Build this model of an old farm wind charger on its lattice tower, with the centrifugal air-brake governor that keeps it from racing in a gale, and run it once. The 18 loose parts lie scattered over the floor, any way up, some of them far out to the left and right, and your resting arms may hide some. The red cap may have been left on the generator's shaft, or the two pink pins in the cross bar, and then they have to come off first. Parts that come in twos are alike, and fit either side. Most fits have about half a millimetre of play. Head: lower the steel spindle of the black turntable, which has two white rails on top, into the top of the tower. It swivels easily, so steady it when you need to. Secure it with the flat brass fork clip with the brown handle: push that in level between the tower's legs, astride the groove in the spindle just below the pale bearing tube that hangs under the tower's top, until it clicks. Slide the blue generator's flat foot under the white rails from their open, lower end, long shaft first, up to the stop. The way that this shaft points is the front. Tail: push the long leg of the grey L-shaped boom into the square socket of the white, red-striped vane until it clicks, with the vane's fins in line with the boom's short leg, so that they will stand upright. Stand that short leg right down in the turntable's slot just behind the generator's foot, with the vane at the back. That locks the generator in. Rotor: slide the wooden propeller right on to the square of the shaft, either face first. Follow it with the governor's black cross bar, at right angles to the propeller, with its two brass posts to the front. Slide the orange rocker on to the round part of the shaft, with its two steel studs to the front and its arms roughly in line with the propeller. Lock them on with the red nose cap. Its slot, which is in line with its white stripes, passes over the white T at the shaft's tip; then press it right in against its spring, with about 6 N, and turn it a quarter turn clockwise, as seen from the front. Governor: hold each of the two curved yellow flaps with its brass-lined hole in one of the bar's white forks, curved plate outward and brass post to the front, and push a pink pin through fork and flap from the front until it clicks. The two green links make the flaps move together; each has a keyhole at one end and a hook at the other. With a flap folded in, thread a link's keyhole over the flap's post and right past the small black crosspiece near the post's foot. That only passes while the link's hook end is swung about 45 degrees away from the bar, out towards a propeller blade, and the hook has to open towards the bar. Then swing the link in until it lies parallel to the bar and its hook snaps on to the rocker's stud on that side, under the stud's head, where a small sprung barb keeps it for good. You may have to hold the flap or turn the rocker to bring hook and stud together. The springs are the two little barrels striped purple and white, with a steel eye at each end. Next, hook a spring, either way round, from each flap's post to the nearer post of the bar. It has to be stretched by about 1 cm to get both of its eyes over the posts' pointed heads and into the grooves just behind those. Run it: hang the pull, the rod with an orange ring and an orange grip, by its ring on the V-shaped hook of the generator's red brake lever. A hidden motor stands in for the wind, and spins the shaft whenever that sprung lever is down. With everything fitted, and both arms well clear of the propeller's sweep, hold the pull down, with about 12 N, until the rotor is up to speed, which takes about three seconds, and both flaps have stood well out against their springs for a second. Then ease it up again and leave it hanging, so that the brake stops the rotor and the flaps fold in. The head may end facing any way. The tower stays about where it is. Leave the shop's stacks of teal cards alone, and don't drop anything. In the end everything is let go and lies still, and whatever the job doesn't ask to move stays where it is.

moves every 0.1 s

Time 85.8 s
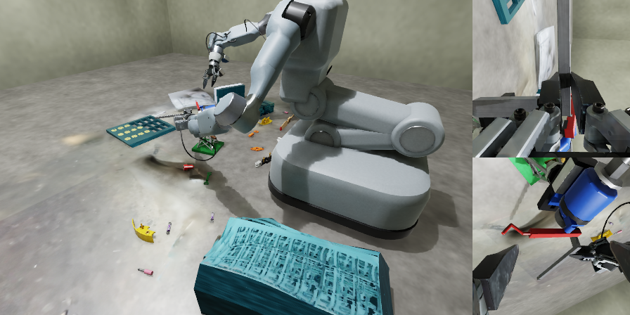C533 R460607608478575437566464434081e562523642 L433627562461518590490402515010e506572425

L504487526511495497491e515523519
Re497493500 L502489522510495497491
Re497493500 L502491519508495498491
L501493515506496498491
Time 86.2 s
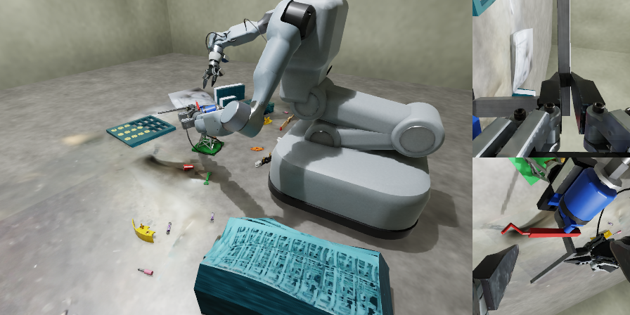C533 R460607608478575437566464434081e562522642 L435622570456508590487401503010e510579431

L502495511505497498491
L501502506503498499491
L501508503
L502511501
